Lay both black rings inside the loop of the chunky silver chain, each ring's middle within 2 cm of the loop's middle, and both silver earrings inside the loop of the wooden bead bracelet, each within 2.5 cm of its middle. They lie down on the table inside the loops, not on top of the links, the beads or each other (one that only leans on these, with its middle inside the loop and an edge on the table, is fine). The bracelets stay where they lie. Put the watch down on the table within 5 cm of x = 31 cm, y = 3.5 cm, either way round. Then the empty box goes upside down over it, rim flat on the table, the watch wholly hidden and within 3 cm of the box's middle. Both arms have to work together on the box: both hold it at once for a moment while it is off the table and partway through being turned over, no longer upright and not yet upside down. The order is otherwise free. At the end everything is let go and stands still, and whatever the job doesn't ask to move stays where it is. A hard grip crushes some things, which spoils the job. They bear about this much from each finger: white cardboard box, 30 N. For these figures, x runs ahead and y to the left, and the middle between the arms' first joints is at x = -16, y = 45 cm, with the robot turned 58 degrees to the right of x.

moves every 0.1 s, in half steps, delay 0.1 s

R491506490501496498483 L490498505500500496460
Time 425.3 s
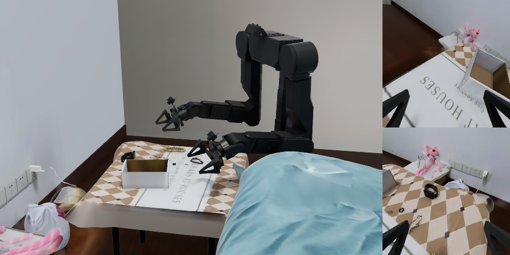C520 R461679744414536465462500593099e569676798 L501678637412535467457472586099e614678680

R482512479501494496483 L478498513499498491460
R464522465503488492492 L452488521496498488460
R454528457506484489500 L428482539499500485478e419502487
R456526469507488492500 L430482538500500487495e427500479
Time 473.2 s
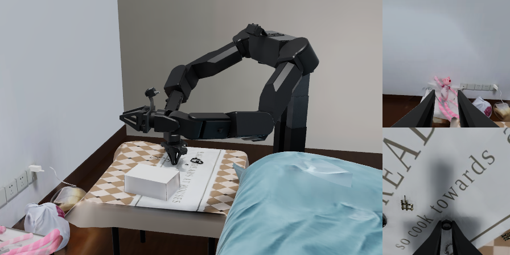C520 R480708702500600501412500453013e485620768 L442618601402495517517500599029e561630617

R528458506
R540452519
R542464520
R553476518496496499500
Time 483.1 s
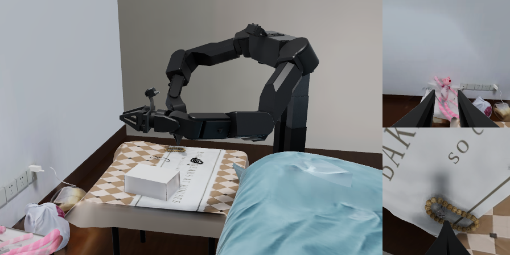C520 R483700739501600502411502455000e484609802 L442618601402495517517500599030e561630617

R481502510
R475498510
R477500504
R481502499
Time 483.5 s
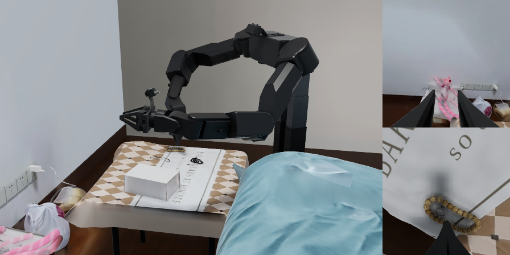C520 R483702741501600501412502453000e485610803 L442618601402495517517500599030e561630617

R484504498
R485500494
R483498494
R485498494
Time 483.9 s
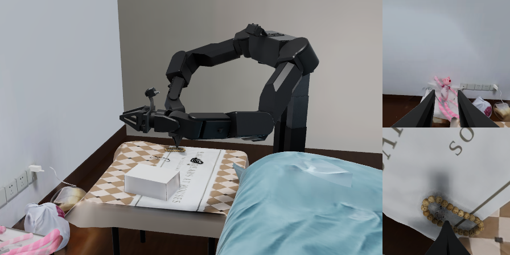C520 R482704742501600502411502454000e485611803 L442618601402495517517500599030e561630617

R485496494
R488494493
R486492493
R486490493
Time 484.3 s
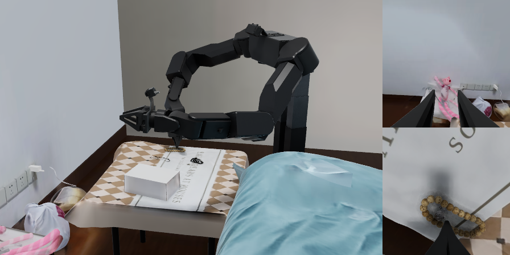C520 R482705742501600502411502455000e485611803 L442618601402495517517500599030e561630617

R486490493
R488490491
R490492492
R492494493
R492494493
R494494493
R497496497
hold
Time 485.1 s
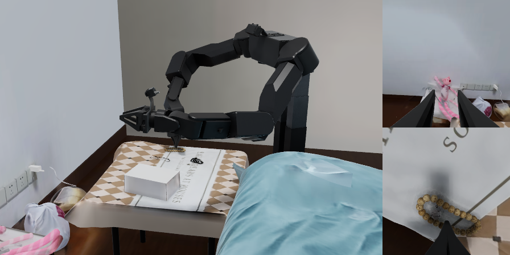C520 R481704742500600501411501455000e485611803 L442618601402495517517500599030e561630617

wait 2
R501486496500500500506
R503474492
R515472465498504499531
R528478442498506499531
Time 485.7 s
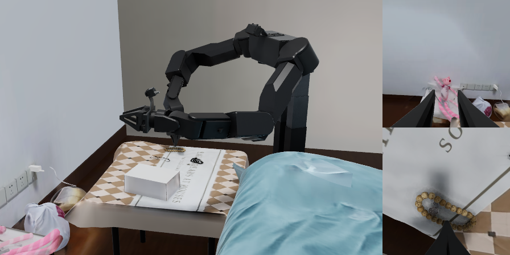C520 R480702741499600502410500456005e484610802 L442618601402495517517500599030e561630617

R537488439497502497520
R541494434497502497500
R537500439499506497500
R545504429498504495500
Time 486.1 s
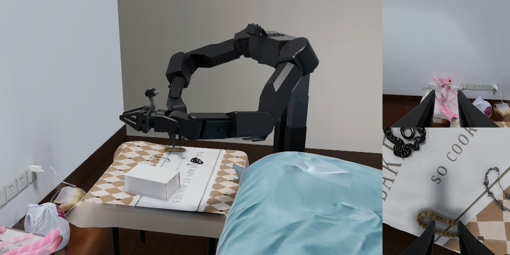C520 R483698729497600502408498461029e483612796 L442618601402495517517500599030e561630617

R538506454
R535506458500502496500
R534506449501508496500
R543508437500506496500
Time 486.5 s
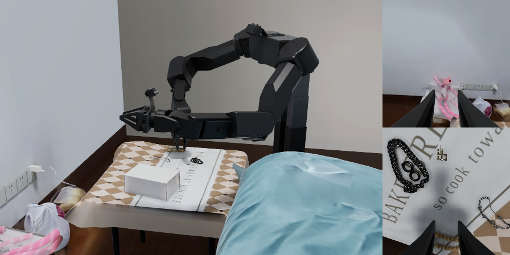C520 R488698718498600501407498465029e483615787 L442618601402495517517500599030e561630617

R535506451
R524510470501504496500
R518514475501508496500
R523514472501506496500
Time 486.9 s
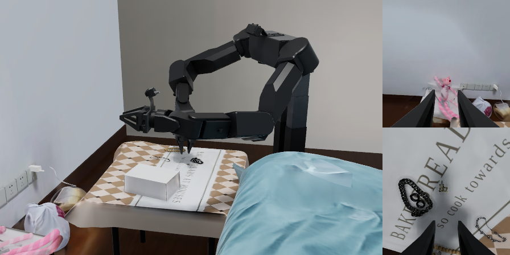C520 R492698708498600500406498467029e483618779 L442618601402495517517500599030e561630617

R527512474
R520510480
R515510488501504496500
R514510490e501496481
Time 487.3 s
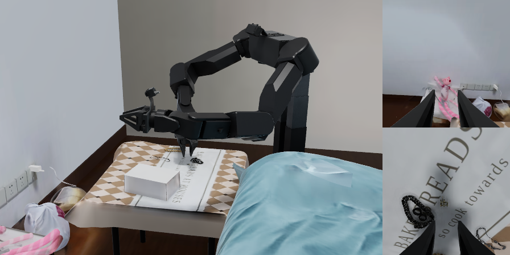C520 R495699703498600500405498469029e484619774 L442618601402495517517500599030e561630617

R515516495e500496483
R508520501
R502520501
R503518503
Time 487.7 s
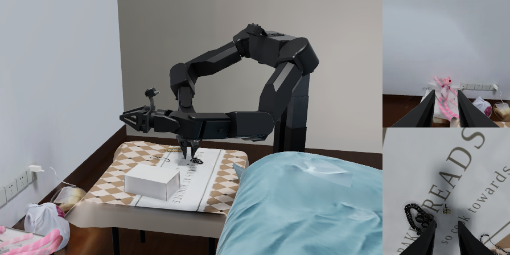C520 R496700701499600500405499470029e484619772 L442618601402495517517500599030e561630617

R507514505
R508512507
R508510507
R509510505
R508510507
R509510505
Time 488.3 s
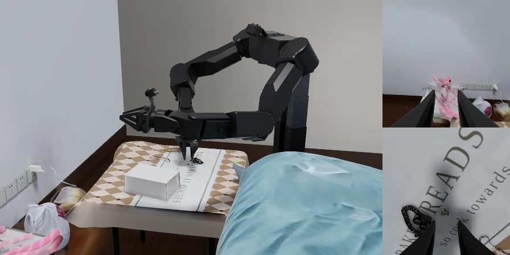C520 R496701701499600500404499471029e484620771 L442618601402495517517500599030e561630617

R508506503
R504502501
hold
hold
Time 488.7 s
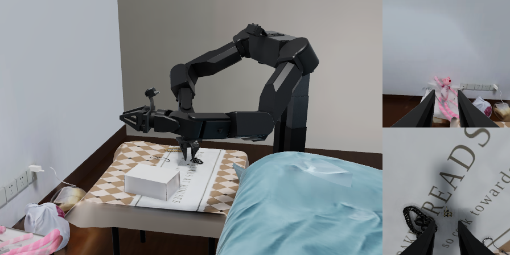C520 R497702701500600501405500470029e485620771 L442618601402495517517500599030e561630617

R501508498
R501514498
R500518500
R499518502
R499516502
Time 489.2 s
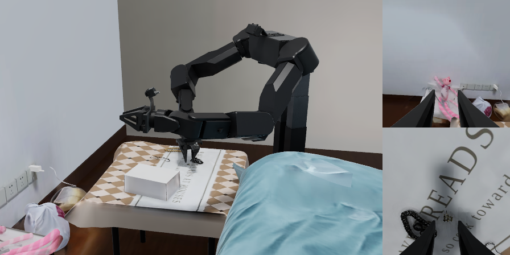C520 R497705701500600501404500470029e485621770 L442618601402495517517500599030e561630617

R500514500
R500512500
R499510502
R499506502500502500495
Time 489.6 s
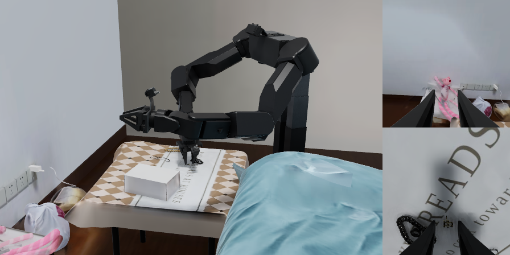C520 R497707701500600501404500470029e486622769 L442618601402495517517500599030e561630617

R499504502500502500495
R499502502500500500493
hold
hold
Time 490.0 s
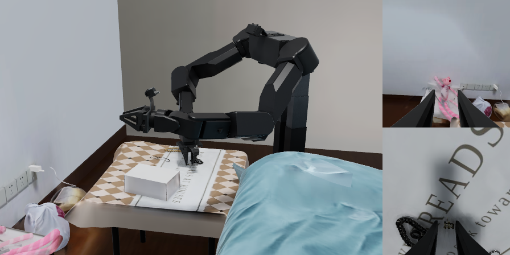C520 R497707701500600501404500471022e486623769 L442618601402495517517500599030e561630617

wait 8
R500502500
R500502500500500500495
R500502500500500500495
R500502500500500500495
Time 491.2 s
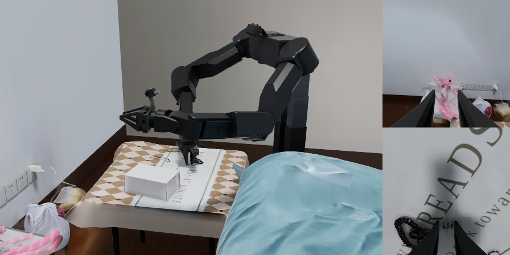C520 R497708701500600501404500471018e486623769 L442618601402495517517500599030e561630617

R500502500500500500495
R502500501500500500495
R502500501500500500495
R503500499501500498495
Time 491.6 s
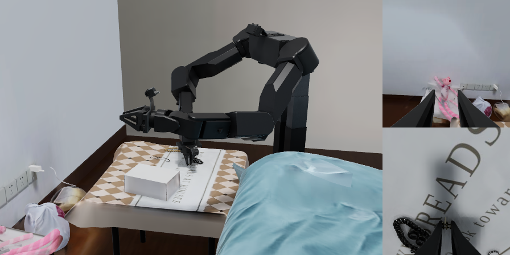C520 R496708701499600501404500471011e486623769 L442618601402495517517500599030e561630617

R504500500501500498495
R500500500500500500495
R500500500500500500495
R502500501500500500509
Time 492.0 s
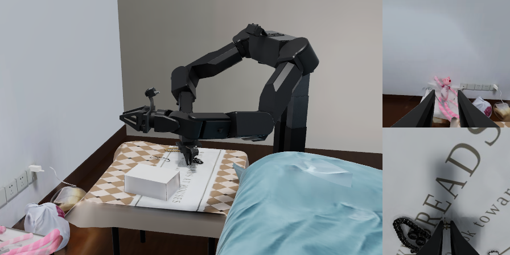C520 R496708701499600501404500471009e486623769 L442618601402495517517500599030e561630617

hold
hold
hold
R502486501
